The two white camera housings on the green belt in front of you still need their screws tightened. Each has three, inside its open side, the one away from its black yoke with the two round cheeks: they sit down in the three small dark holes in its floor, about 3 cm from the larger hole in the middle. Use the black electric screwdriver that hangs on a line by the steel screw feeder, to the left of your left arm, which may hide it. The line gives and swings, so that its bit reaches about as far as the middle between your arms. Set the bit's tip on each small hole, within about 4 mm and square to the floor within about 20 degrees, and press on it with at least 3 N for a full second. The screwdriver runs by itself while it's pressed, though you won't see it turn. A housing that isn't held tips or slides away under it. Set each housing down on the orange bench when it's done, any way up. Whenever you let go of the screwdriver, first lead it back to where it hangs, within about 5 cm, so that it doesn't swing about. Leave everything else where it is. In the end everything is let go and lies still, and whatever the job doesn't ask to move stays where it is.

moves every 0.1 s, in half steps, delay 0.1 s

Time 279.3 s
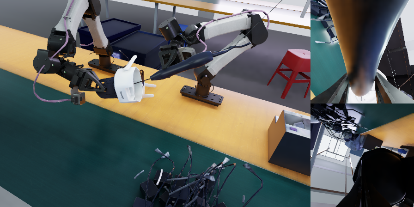C536 R464602404591528469519538590003 L516590416474524406457411489034

R504498500 L487484505501502508490
R504498500 L487484505501502508490
L486482503501502508490
R504498500 L492482501499502508490
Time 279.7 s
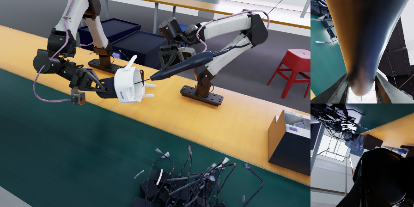C536 R464602404591528469519538590003 L517590416475524406457411489034

L498482500499502508490
L502482496499502508490
L504486496499502506490
L502488496499502506490
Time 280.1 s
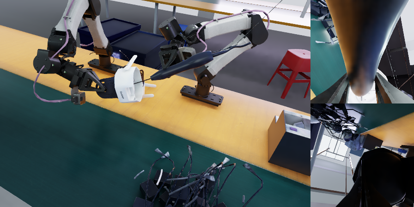C536 R464602404591528469519538591003 L517589416474524406457411489034

L502490496499500506490
L500494498
R496500500 L500494498
L498494498
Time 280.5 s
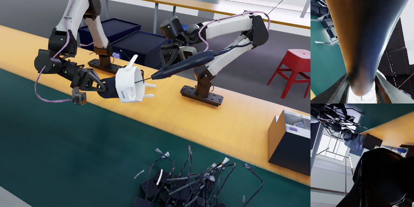C536 R465602404591528470519538591003 L517589416473524407457410489034

L498494498
L500494498
L498494498
L498494498
L498496498
L500496498
L500496498
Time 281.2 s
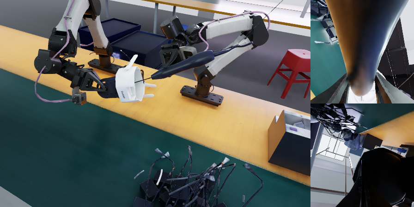C536 R465602404591528470519538591003 L517588416473524407457410489034

hold
hold
hold
L502496500
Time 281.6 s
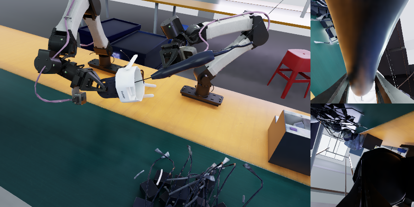C536 R465602404591528470519538591003 L517588416473524407457410489034

L504496500
L504496500
L504498500
hold
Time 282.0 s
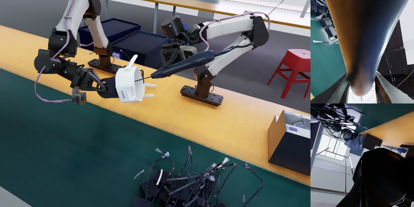C536 R465602404591528470519538591003 L517588416472524407459410489034

hold
hold
hold
hold
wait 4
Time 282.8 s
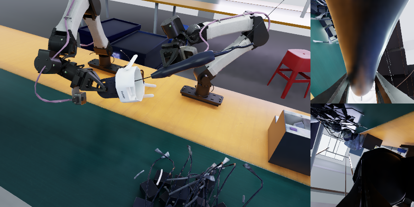C536 R465602404591528470519538591003 L517588416473524407459409489034

hold
hold
hold
L494500499
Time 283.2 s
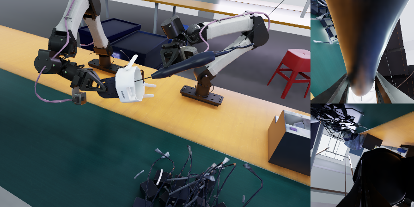C536 R465602404591528470519538591003 L517588416473524407459409489034

L490502501
L490502501
L492500499
L492498499
L492498499
L492498499
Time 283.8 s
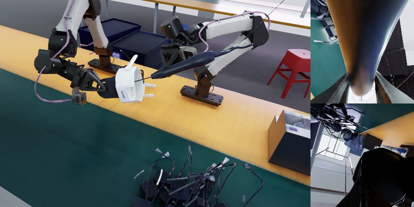C536 R465602404591528470519538591003 L517588416473524407459409489034

L492496499
L494496499
L494496499
L494496499
L488500503
L481502506500502502490
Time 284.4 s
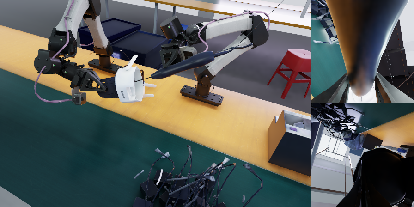C536 R464602404591527470519538590003 L517588416474523406459409489034

L479504508
L477504510502504504490
R506498501 L477504510501504506490
R508496501 L475504512503506506490
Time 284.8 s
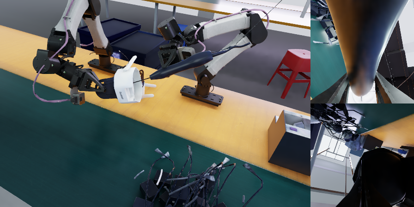C536 R463603404591528469519539590003 L516589416476522405459409490034

R508496501 L471504513503508508490
R508496503 L469504513505510509490
R508496503 L469504513505510509490
R508496503 L471504513507512509490
